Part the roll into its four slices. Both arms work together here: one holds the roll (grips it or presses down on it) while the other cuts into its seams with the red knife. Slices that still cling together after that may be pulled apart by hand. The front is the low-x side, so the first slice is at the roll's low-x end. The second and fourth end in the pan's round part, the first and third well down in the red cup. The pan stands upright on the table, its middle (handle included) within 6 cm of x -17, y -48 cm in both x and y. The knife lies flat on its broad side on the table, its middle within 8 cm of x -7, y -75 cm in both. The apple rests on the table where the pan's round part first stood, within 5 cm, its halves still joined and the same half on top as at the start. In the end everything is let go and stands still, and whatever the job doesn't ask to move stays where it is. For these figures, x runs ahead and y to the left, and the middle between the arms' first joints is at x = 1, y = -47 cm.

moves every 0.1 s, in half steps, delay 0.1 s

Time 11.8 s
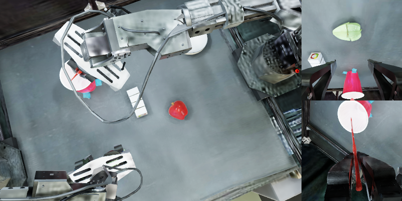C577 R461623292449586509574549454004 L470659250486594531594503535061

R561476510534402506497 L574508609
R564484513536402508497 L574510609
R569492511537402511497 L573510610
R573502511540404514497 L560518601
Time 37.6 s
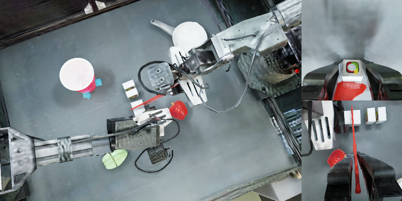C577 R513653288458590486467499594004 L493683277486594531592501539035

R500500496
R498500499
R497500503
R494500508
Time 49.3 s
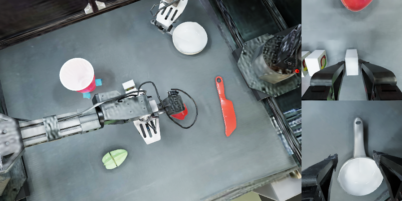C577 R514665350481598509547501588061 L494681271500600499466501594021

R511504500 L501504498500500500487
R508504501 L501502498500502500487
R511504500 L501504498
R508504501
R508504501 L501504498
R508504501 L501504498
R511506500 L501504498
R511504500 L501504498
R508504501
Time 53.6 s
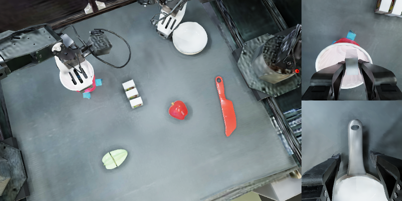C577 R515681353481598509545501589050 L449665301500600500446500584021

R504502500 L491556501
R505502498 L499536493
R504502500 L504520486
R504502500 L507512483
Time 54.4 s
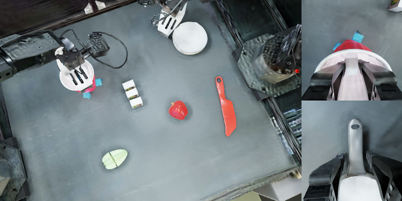C577 R515682353481598509544501590030 L446670304500600501444499583022

R502500501500500500485 L507512483
R499500502500500500485 L507512483
R499500502500500500485 L509512484
L509512484
L507514483
L509512484
L509512484
L507512483
L507512483
L507512483
L507512483
L507512483
R500476500 L508512486
R500450500 L509512484
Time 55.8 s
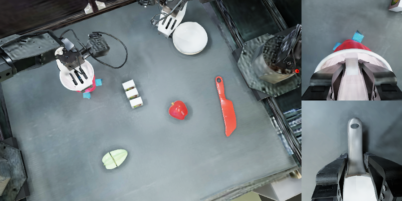C577 R516682352482598508544500590024 L446670304500600501444499583022

R494408489501492503490 L507512483
R486374477502486505490 L509512484
R478392432501480507490 L508512486
R472422389501476507490 L507512483
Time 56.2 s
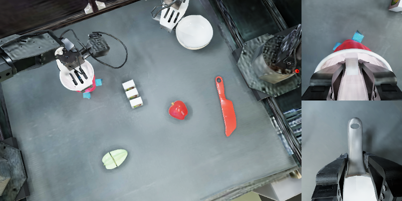C577 R517669350484598507541500591024 L446670304500600501444499583022

R470456358502474505490 L507512483
R473474352502474505490 L509512484
R477484352500474504490 L509512484
R478486354500476504490 L507512483
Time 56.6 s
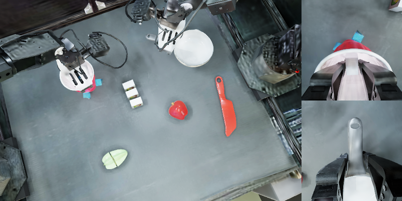C577 R512664327482598505527500596024 L446670304500600501444499583022

R478486354500476504490 L508512486
R476488354500476504490 L507512483
R476492354499476502490 L507458483
R478492350499476502490 L507406483
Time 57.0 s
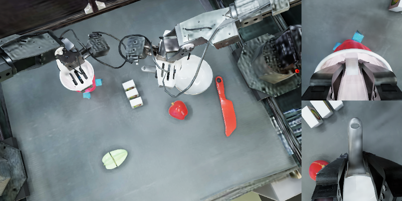C577 R509663299481598502511501599024 L446670303499600500444499583024

R476492349499476502490 L528372484498478499537
R476490349498476504490 L541362491502454496535
R478490350498476504490 L570414483503424497522
R476490349498476504490 L609460467504406495505
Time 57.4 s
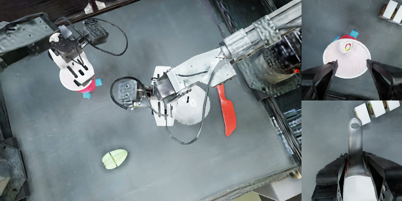C577 R506663278482598499499501600024 L451654301498600499429500570058

R478490350499476502490 L624496463501398498500
R479488348498476504490 L620510465501396498500
R480490349498476504490 L595540479500394500500
R481492347498476504490 L575566486502394501500
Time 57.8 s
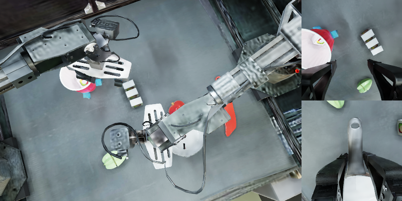C577 R502664253483598497484500599024 L472654294499600499401500513060

R485524368498476504490 L540578497503416499500
R488556393497478503490 L515576506503440499500
R490566435496484505490 L497548507500468500500
R491562464496488505490 L489522506499486502500
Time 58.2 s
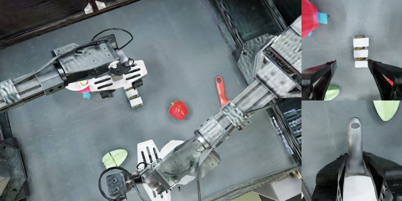C577 R500673234484599496472500596024 L480667292500600499406500466060

R495542481496492505490 L489504506500494500500
R500532485497496503490 L490498504
R502512490 L491498507
R505500493 L491496507
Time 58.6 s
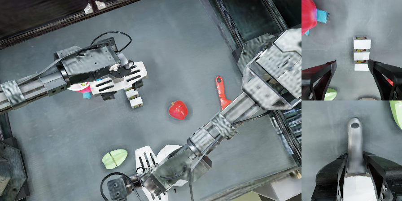C577 R498682231482598494468500595024 L480669292501600499407500464060

R507498494 L489496506
R507496494 L491496505
R507496494499498502520 L491494505
R507496494499498502520 L491496507
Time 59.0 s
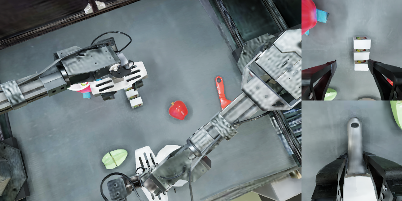C577 R498682231482598494468500595026 L480669292501600499407500464060

R507494494499498502515 L491496507
R505490493 L489496506
R504490495 L489494506
R504490495 L489496506
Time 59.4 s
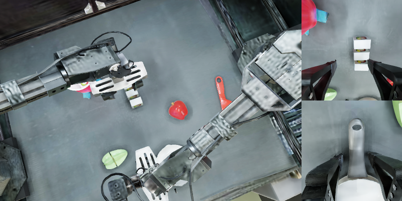C577 R498683231482598493468500595043 L480669292501600499407500464060

R506492496 L489496506
R504490495 L489496506
R506492496 L491494507
R504490495 L493492506
R502490496 L497492503
R504490495 L498492504
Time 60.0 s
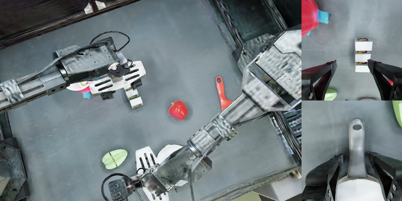C577 R498683231482598494467500595043 L479669292500600499407499463060

R504490495 L501492503
R504490495 L499492502
R504492495 L498492504
R502490496 L498492504
R504490495 L499492502
R503492497 L498492504
R503492497 L499492502
R504490495 L498492504
R504490495 L499492502
R504492495 L499492502
R502490494 L499492502
R504490495 L499492502
R504492495 L498492504
R504492495 L499494502
R504492495
R503492497
R503492497
R503492497
R505444498503484499519 L525516497
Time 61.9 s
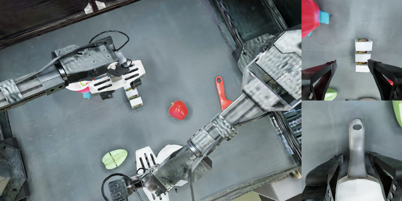C577 R498683231481598494467500595043 L479669293500600499407500462060

R506398500505470498519 L547532496500502500500
R513380521509440499511 L545556495
R515378541508416501500 L534570490
R528414572510406498500 L519562495
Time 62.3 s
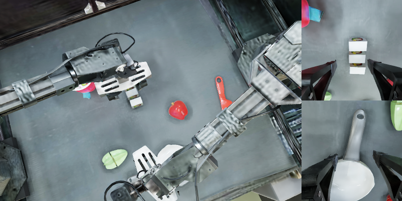C577 R502670234486599496436494577061 L484675292500600499407500462060

R537448593512404496500 L510554498
R543470605511406494500 L504538495
R546478603507404494500 L500526494
R546480603505404493500 L500520494
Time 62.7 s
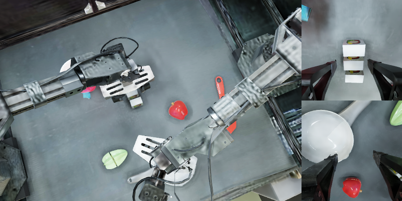C577 R509665249492600498405493530061 L485679293501600500407501462060

R547482602503404493500 L499520493
R548486602501404492500 L502512494
R549486601499404491500 L502510494
R542498587499422493500 L502510494
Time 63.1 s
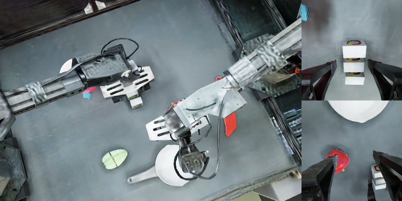C577 R517664267498600497406497466061 L485680293501600499407501462060

R536512571499440493500 L502508494
R523512540498468495500 L500508494499502502461
R512504518497490497500 L502508494499502502461
R505500504 L502508496499500502474
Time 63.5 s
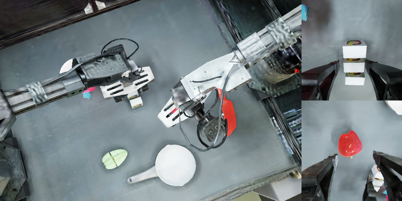C577 R522665278501600497423499436061 L485680293501600499407500463036

L502506494499500502486
L502506494499502502486
L502506494499502502486
L502506494
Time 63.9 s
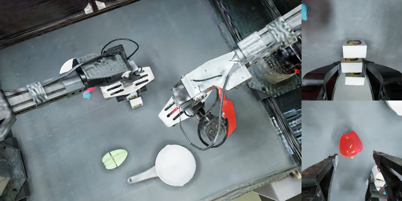C577 R522665278501600496423499436061 L485680293500600499407500462036

L502506496
L503506497
L502506496
L502506494
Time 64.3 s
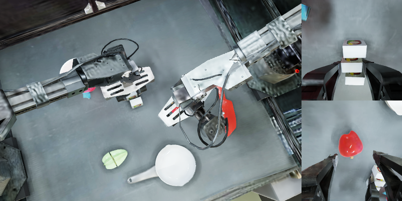C577 R522665278502600496423499437061 L485680293500600499407500462036

L502508496
L502508496
L502508496
L502508496
R506520511500492500500 L502482496
R511538520500482500500 L503454497
R506554518500486500500 L503406497501500498490
R502560510500492500500 L507364503504496495490
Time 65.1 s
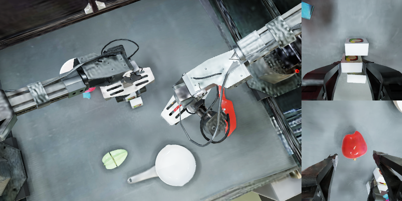C577 R524669280501600496428498431061 L484677291497600497407496463036

R500558504 L508332506505492493490
R502552501 L506326507503492493490
R502544501 L462356514503492493490
R502540501 L418388525502490494490
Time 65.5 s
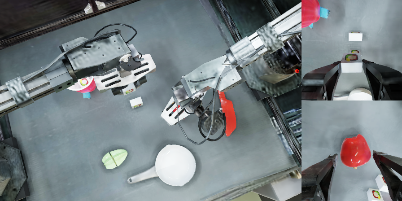C577 R523676281501600496429497430061 L484653291497600498408497460036

R504528502 L381428537504488495490
R504518502 L358462545502488496490
R504512502 L352488543502490496490
R504512502 L356502540502490496490
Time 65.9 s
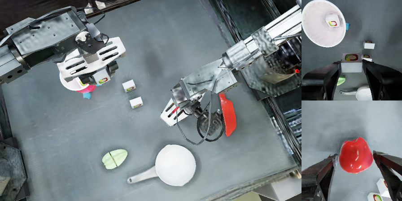C577 R523679281501600496429497430061 L465646297498600498411498455036

R504512502 L398548527503490497490
R504512502 L437588515503492497490
R504510502 L474598506
R504508502 L488592502
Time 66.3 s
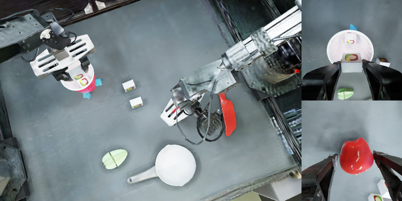C577 R523679281502600496429498430061 L449658301500600500413500450036

R502506501 L492574503
R502504501 L492558503
R502504501 L494532504
R502504501 L497518501
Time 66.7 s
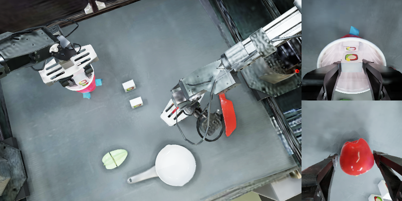C577 R523680281502600496429498430061 L448667301500600500413500450036

R502504501 L498508499
R502504501 L498508499
R500504500500500500480 L497506501498500499514
R502502501502500501480 L498506499498500499506
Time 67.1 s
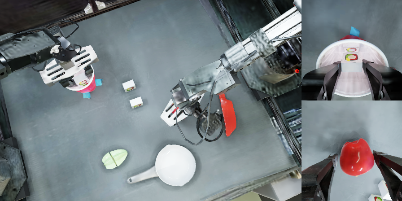C577 R523680281502600496429498430055 L448668301500600500413500450036

R502502501500500500487 L498506499
R499500502500500500487 L498506499498500499505
R500500500500500500488 L500506500498500499505
L500506500498500499505
L498506499498500499505
L498506499498500499505
L500506500500500500505
L500506500500500500505
L497506501500500500505
L497506501500500500505
L497506501500500500505
L498506499498500499505
L497506501500500500505
L497506501500500500505
L497506501500500500505
R501480503 L497458501500500500505
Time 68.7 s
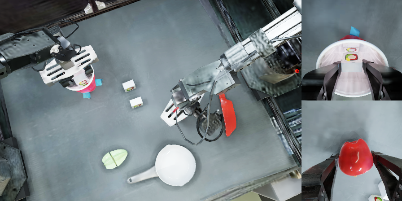C577 R523680281502600496429498430054 L448668301500600500413500450037

R500458504 L498410499498500499505
R507442540500508500490 L494372493
R508434575498516504490 L489358489
R512454613500526504490 L460390460503500497520
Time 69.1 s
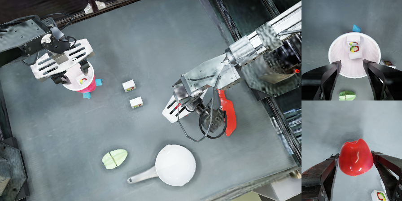C577 R525673287503600496426500433054 L447652300498600498413498450041

R518476629501528503490 L435422432503500497520
R521490637502528501490 L418452412503500497511
R521494637499528502490 L412470405
R523494637499528502490 L420480415
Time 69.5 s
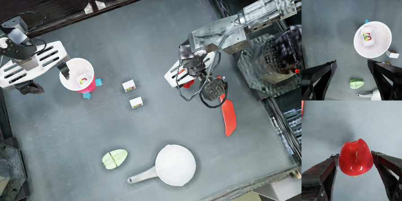C577 R528671307502600496417500444054 L436642289500600500413500450060

R523494637499530502490 L430486428
R522500630501528503490 L459494457
R523508628500528500490 L480500481
R516526598501520503490 L493504495
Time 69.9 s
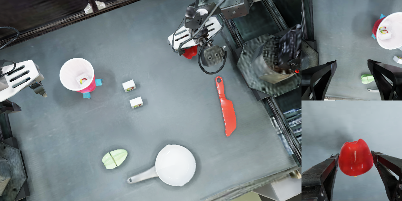C577 R533671334500600496408499461054 L426638278501600500413501450060

R513546568500516500490 L496504498
R504550532500508500490 L498504499
R502546512 L498504499
R501528503 L497504501
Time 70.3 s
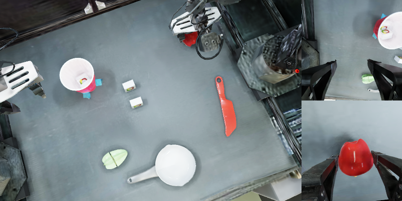C577 R534679343499600497405498468054 L426638278501600500413501450060

R502514501 L497504501
R502506501
hold
R503504499499498497514
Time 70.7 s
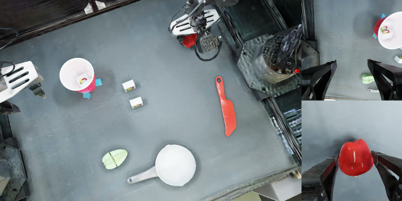C577 R534680343499600497405498468054 L426639278501600500413500450060

R501502498501498498508
R500502500501500498506
hold
hold
